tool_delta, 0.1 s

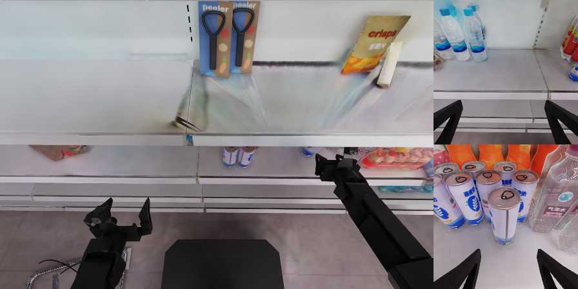R 386 607 304, 4 46 89, 100 -1 -4, 67. L -242 531 129, -1 35 94, 100 1 0, 99. Base. Camera 717, 0 86 51, 100 0 0

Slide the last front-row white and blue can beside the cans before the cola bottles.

R500502503500499500501 L500500500500500500500 B500500500
